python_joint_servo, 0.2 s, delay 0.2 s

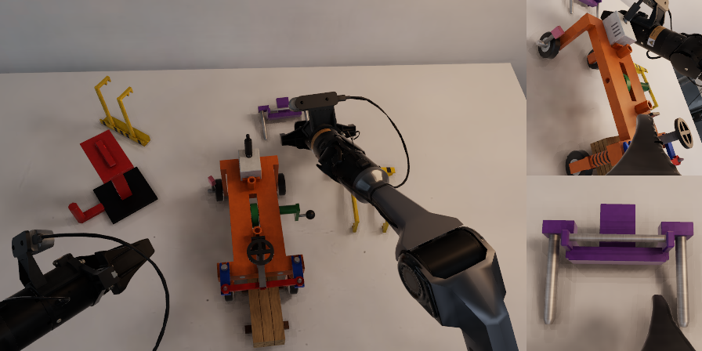R joints 24 139 -111 -42 16 51, 620 -87 47, 79 11 -61, 13 -99 0, 31. L joints 17 59 -30 -82 60 57, 273 189 229, 66 -67 -34, -24 -62 75, 51. Camera 15 26 813, 54 -2 -84, -3 -100 0
right.servo_j([0.420, 2.418, -1.934, -0.726, 0.279, 0.895])
right.gripper.move(0.031)
left.servo_j([0.298, 1.025, -0.532, -1.435, 1.054, 0.991])
left.gripper.move(0.051)

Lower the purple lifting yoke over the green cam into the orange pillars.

right.servo_j([0.406, 2.512, -2.061, -0.618, 0.314, 0.788])
